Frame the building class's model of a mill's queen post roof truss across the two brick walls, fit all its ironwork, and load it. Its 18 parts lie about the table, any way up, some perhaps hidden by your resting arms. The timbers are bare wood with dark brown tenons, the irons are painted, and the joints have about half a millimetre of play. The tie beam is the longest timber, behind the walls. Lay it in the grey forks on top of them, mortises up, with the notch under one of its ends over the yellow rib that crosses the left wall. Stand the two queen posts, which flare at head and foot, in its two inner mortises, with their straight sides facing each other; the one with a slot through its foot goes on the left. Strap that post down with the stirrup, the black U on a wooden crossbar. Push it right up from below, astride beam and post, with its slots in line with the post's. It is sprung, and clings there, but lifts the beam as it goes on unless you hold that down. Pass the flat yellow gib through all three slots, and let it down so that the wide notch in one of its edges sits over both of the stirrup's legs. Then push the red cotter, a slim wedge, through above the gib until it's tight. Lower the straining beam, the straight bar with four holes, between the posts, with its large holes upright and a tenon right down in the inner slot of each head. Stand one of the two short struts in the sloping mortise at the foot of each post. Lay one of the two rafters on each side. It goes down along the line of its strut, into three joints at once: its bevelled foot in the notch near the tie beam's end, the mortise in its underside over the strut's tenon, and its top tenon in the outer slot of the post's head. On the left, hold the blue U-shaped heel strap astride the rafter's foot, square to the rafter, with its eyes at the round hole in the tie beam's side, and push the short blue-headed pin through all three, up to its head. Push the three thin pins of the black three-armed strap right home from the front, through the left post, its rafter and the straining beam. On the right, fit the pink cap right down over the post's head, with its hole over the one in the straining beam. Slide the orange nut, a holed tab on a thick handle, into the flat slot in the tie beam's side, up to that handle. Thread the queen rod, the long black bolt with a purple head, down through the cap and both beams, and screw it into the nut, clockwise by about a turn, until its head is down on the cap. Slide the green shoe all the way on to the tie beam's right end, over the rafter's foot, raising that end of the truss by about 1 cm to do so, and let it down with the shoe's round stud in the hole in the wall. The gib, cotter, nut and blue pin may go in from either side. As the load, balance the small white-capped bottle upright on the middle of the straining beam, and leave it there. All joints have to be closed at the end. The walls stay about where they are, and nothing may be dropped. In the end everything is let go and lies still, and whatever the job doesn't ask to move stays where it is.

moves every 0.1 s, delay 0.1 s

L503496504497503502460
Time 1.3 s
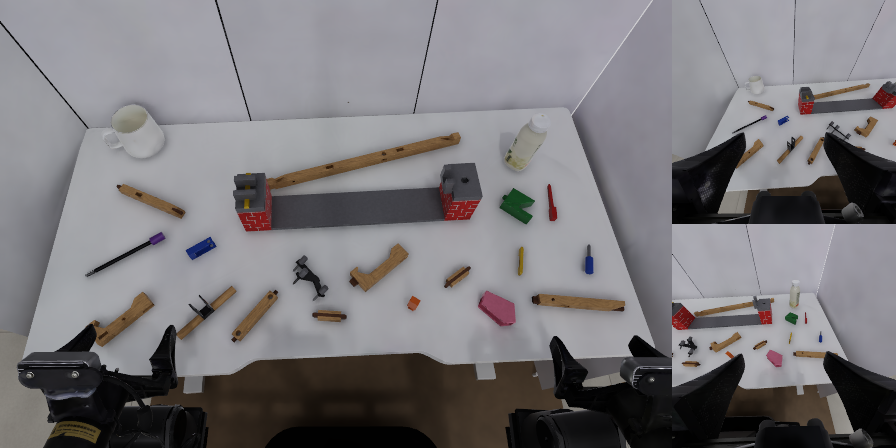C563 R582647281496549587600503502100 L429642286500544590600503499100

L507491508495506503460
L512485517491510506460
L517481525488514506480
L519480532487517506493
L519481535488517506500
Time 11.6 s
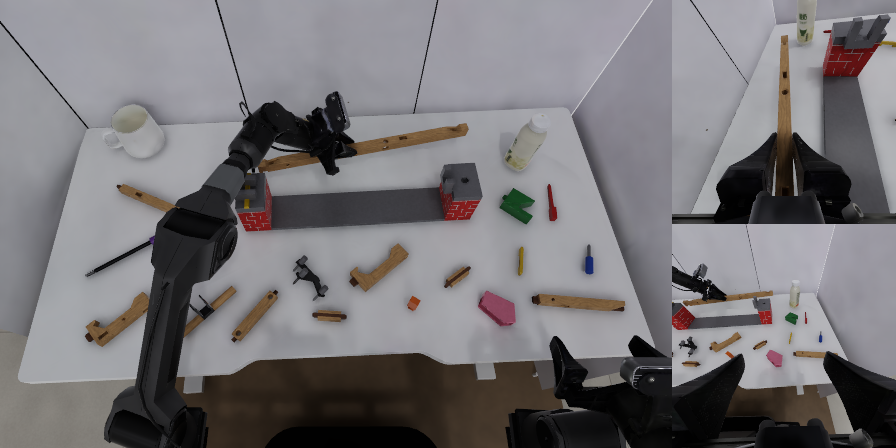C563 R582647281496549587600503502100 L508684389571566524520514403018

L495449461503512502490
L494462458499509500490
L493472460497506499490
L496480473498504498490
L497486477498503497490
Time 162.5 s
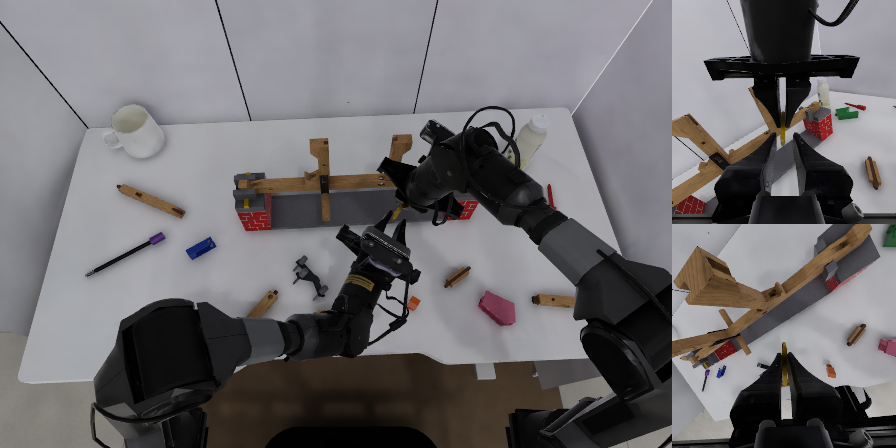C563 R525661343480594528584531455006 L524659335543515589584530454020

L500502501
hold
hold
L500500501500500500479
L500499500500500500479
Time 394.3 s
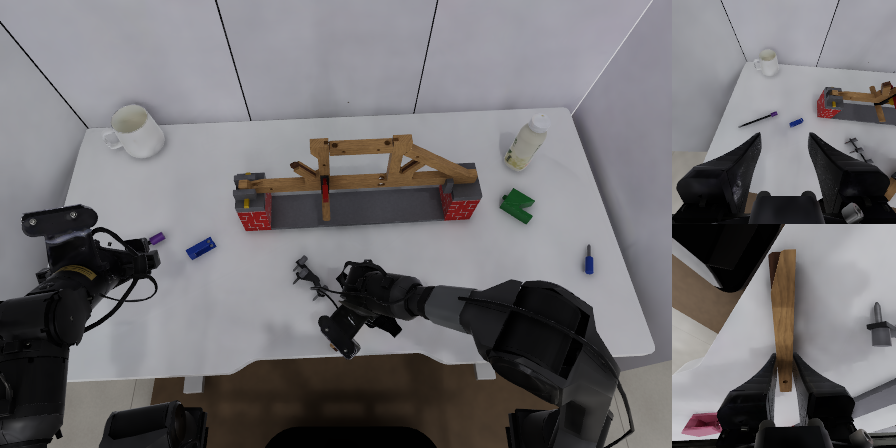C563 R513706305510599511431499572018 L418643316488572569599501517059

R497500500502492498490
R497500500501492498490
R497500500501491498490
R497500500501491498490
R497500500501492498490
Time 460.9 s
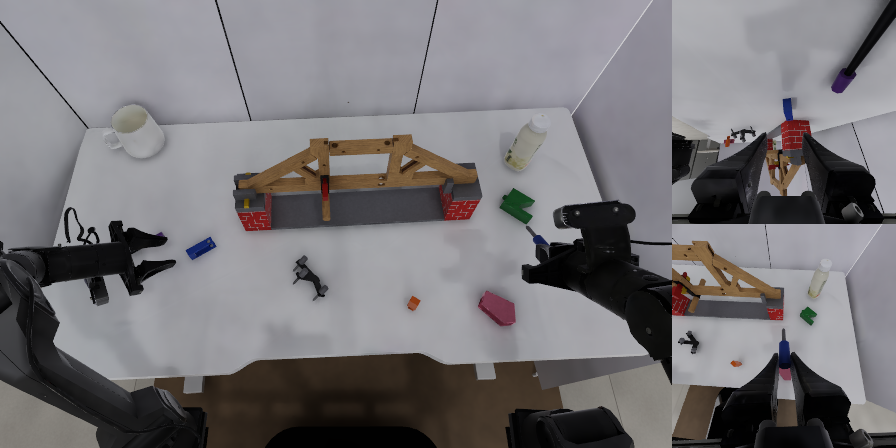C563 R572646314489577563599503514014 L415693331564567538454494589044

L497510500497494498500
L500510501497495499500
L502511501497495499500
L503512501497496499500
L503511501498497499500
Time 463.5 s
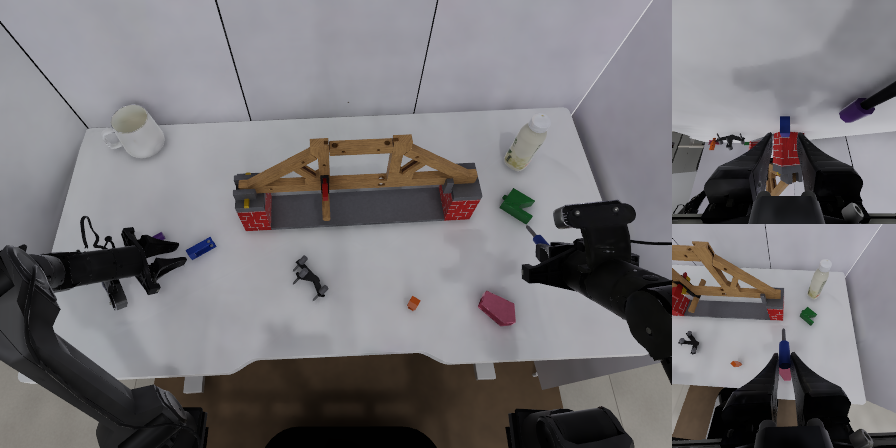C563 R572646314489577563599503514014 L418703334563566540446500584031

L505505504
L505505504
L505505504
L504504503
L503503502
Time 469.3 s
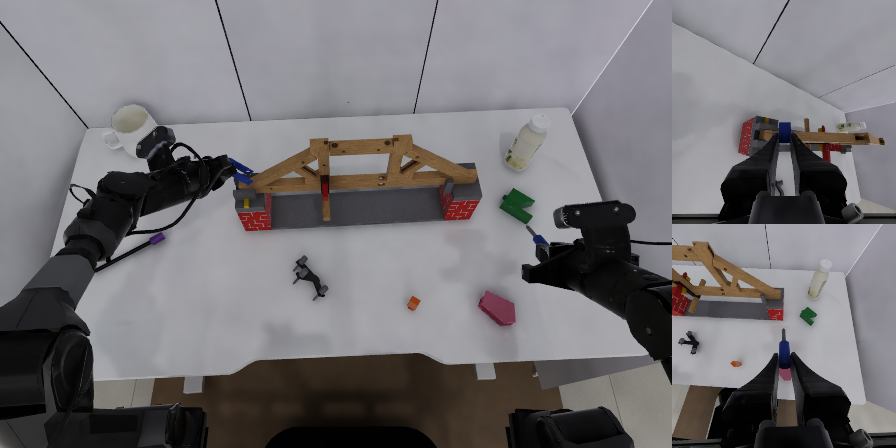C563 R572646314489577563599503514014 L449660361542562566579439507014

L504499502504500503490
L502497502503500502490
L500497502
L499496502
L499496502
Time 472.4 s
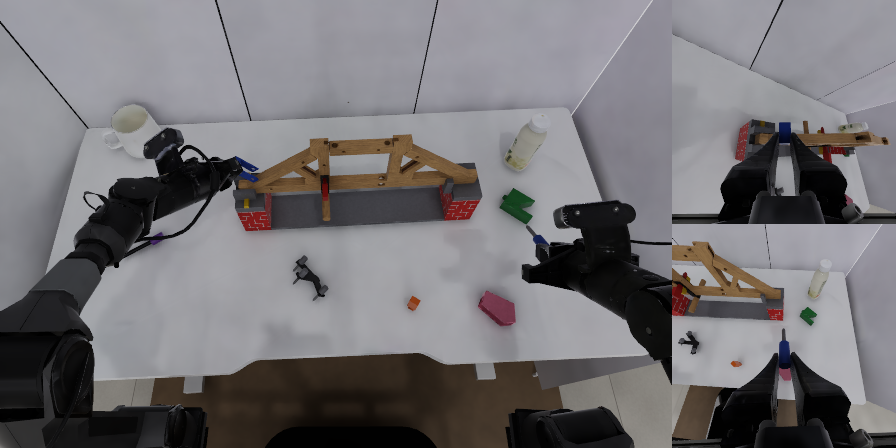C563 R572646314489577563599503514014 L452660361541559570580440503014

L504510497
L504510497
L505512499
L506513500
L506514500
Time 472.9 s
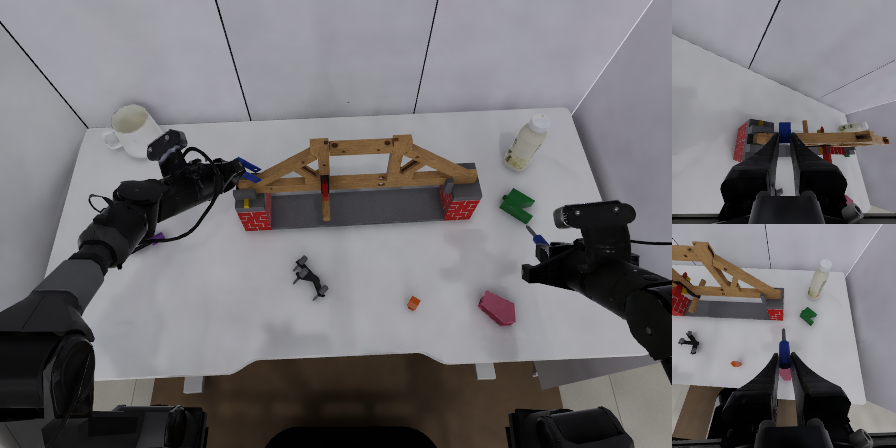C563 R572646314489577563599503514014 L453660361541558571580440503014

L500500500500500500490
hold
hold
hold
L500502500
hold
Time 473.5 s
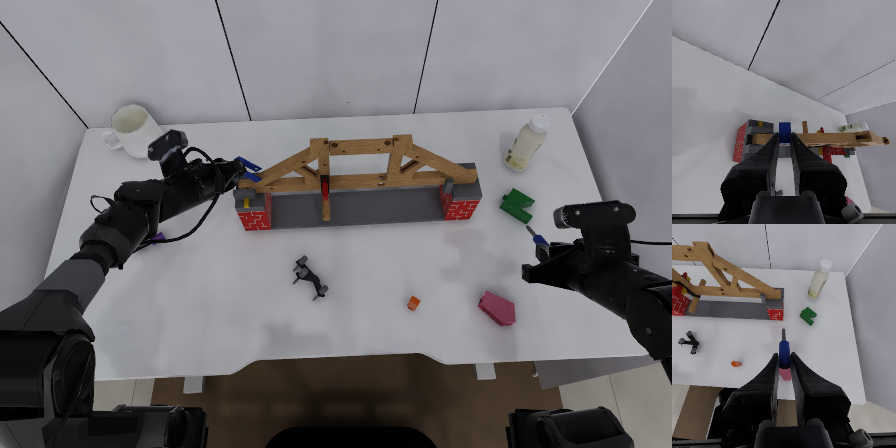C563 R572646314489577563599503514014 L453660362541557571580440502014

hold
hold
hold
hold
L499498500
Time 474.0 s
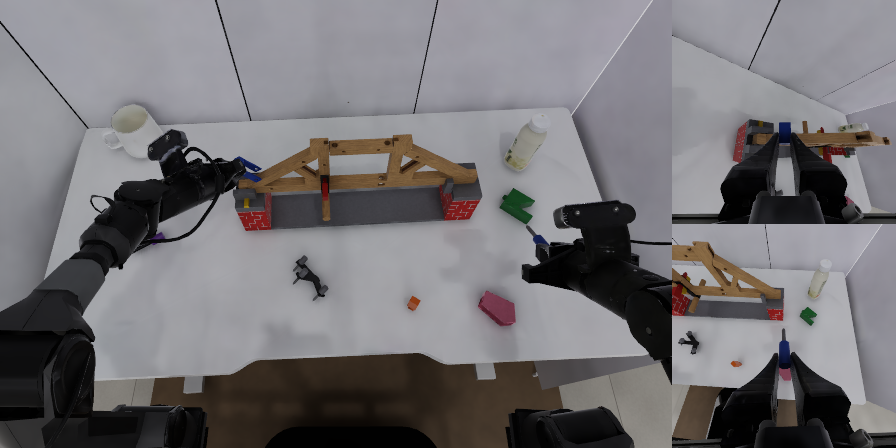C563 R572646314489577563599503514014 L453660362540558571580441502014

L496495500
L494496499499500500490
L493498497497501500490
L495498496497502500490
L499500497
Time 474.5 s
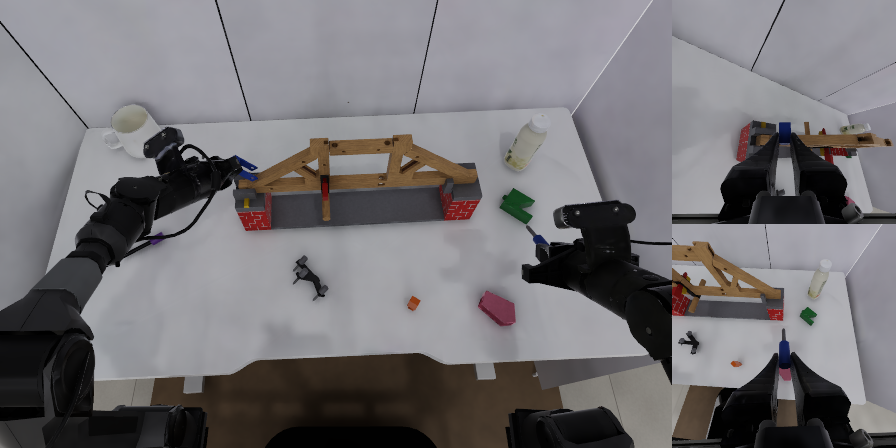C563 R572646314489577563599503514014 L451660362540559570581441504014

L502502498
L504503498
L504504499
L503504499
L503504498
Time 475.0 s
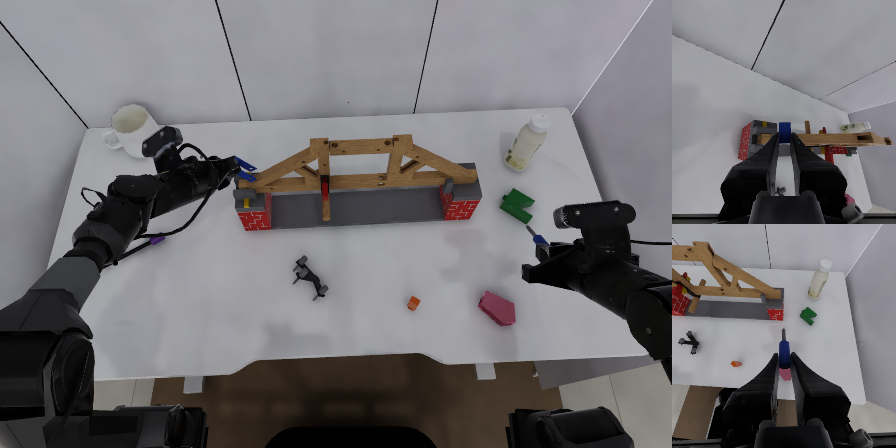C563 R572646314489577563599503514014 L451660362540560569581442503014

L503504498
L503504498
L503503498
L502502498
hold
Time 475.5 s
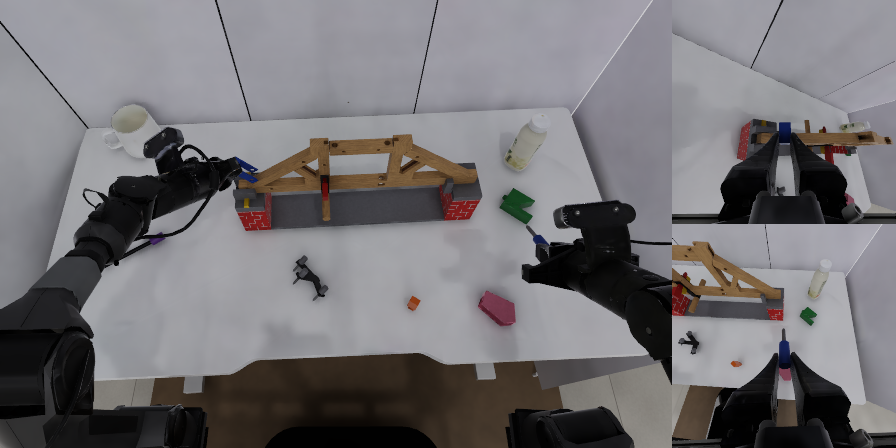C563 R572646314489577563599503514014 L451661361541560569581441503014

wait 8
L501501500
L502502499500500499490
L502502499
hold
hold
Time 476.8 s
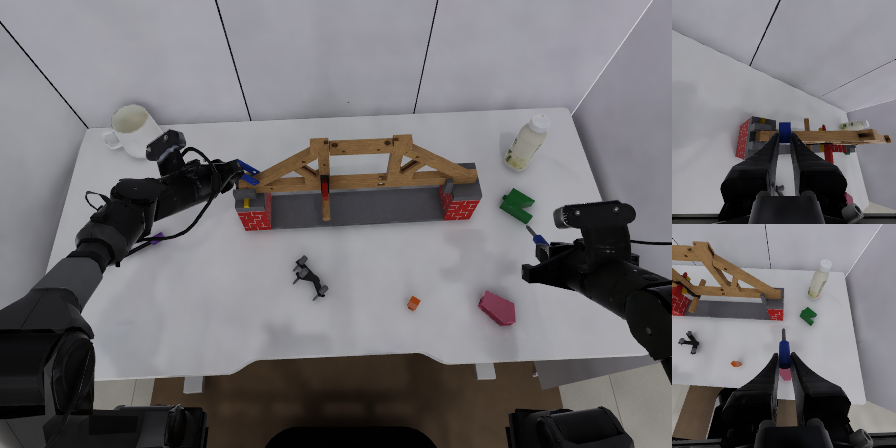C563 R572646314489577563599503514014 L452661361541560569580440503014

hold
hold
L501502500
L501503500
L502503500
L503504499
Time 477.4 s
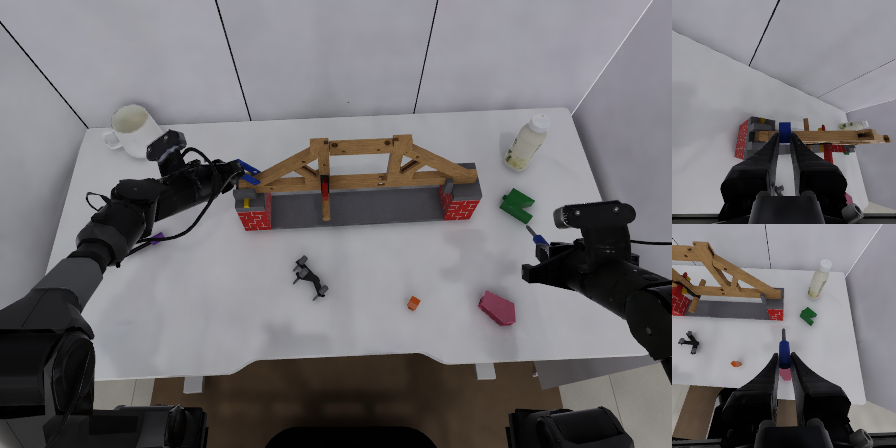C563 R572646314489577563599503514014 L452661361542559569580440503014

L503505499
L503506499
L503506499
L504508500
L505509501
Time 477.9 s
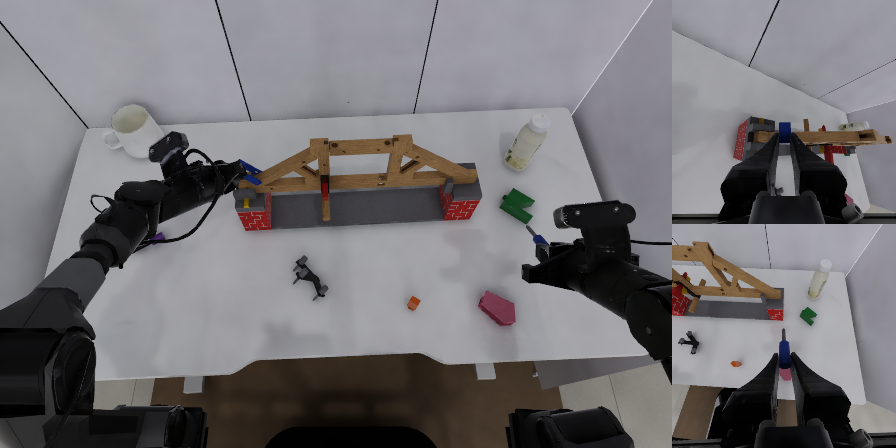C563 R572646314489577563599503514014 L453662361541559570580440503014

L504509501
L504509501
L505509501
L504508500
L504507500
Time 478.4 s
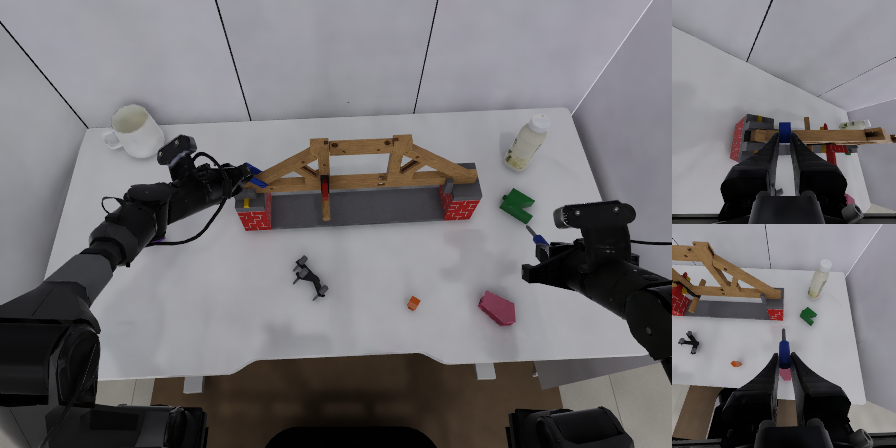C563 R572646314489577563599503514014 L455665361542559569580440503014

L504508500
L503508500
L503508501
L503508501
L503507501
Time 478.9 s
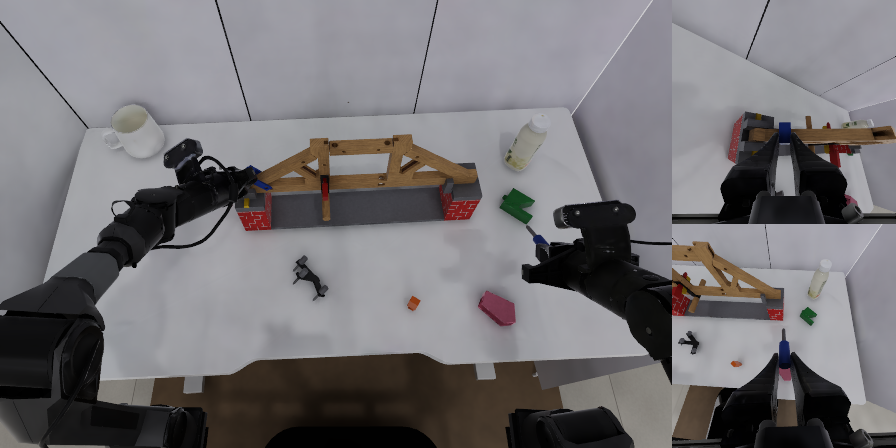C563 R572646314489577563599503514014 L457668361541560569580440503014

L503507501
L503507501
L503506501
L501504501
L499503500
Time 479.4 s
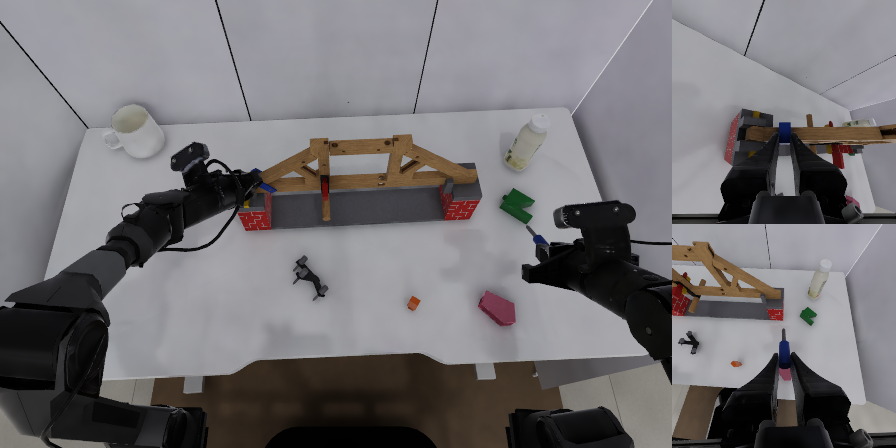C563 R572646314489577563599503514014 L459670362541560569580440503014

L499502500
L499502500
L499502500
L499502500
hold
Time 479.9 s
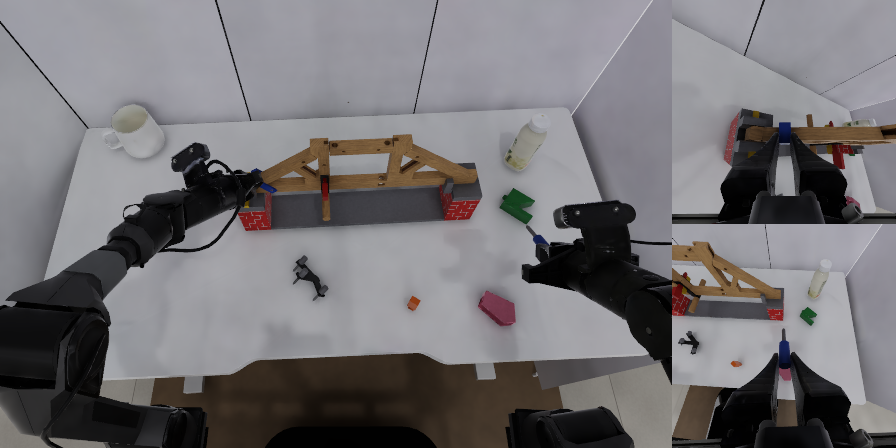C563 R572646314489577563599503514014 L459670362541559569580440503014

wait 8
R489497508502498502490
R479494515504495505490
R470490522506494508490
R465490525507493510490
R462489526507493511490
R473492517505495508490
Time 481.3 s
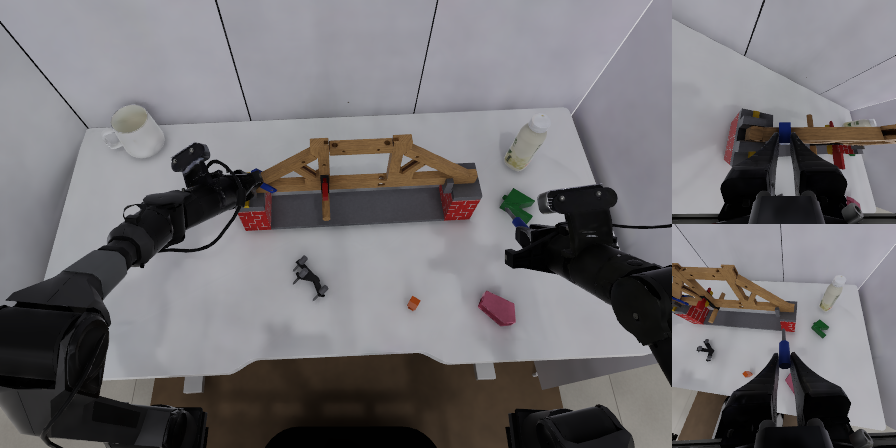C563 R565643320481572567598508520014 L459670362541559569580440503014

R472492516505495507490
R468492517505495508490
R462489521506494510490
R460488522506495512490
R459488521506496512490
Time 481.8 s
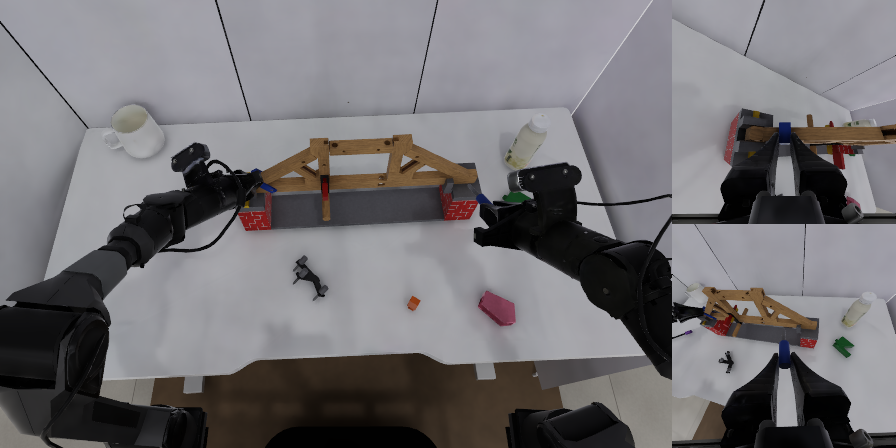C563 R550640329466563570594518529014 L459670362541559569580440503014

R458489520506496512490
R457490519505496512490
R457490518505497513490
R457490517504497513490
R457491516504498513490
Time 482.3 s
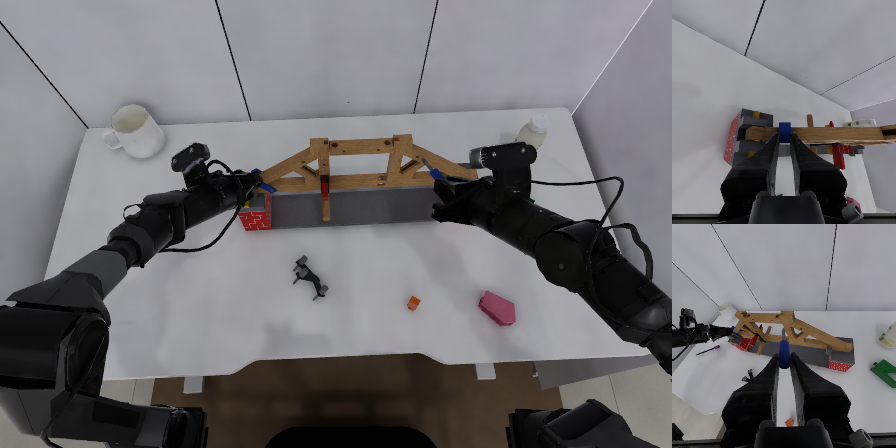C563 R533636337453552572588530536014 L459670362541559569580440504014

R457493515504499513490
R457494515504499513490
R456496513504501513490
R456497512504501513490
R456498511504502512490
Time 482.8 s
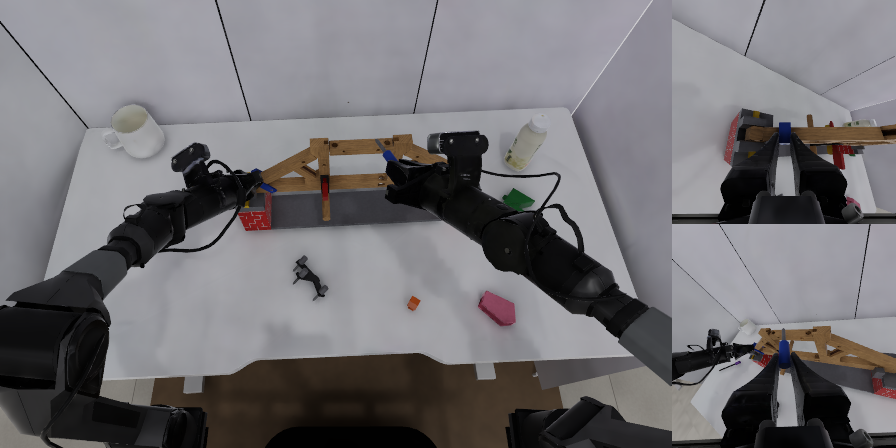C563 R516635344444539573582543539014 L459670362541559569580441504014

R456501509502503512490
R457503508502504512490
R458506506502505511490
R459510503502505510490
R460514501501506510490
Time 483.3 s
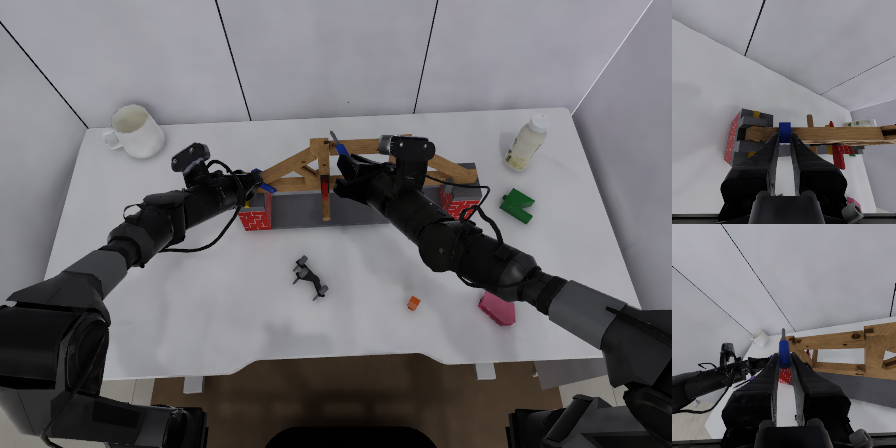C563 R498637348443527577576554537014 L459670362541560569580441504014

R461516499501507510490
R464519496500508509490
R467522493500509508490
R469524492500509507490
R472527489499509506490
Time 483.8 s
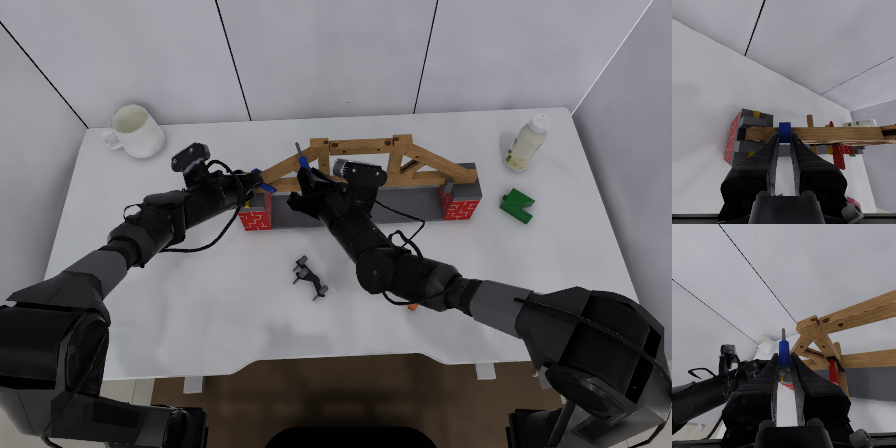C563 R482646348449521583573562530014 L459670362541560569580441504014

R474530487499509506490
R476531486498509506490
R478533485497509506490
R480534485496509506490
R482533486496509505490
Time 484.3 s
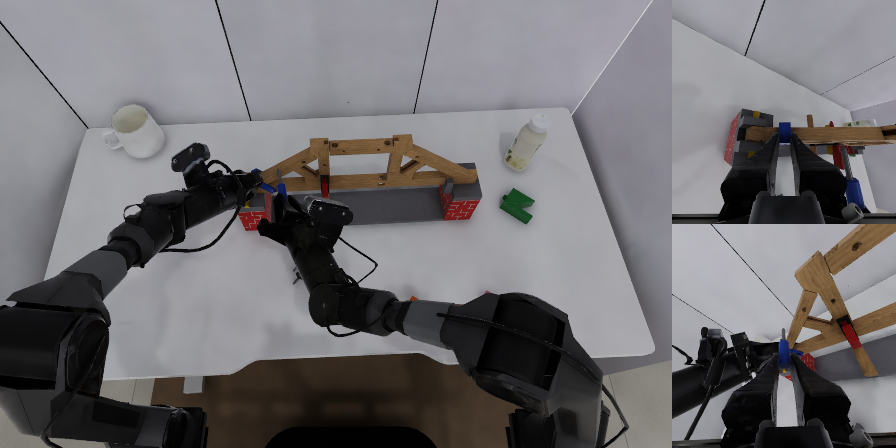C563 R473659344457519588572566520014 L459670362541560569580441504014

R488522490497506504490
R490519493497505503490
R492518495498504503490
R492518495498504503490
R492517494498503502490
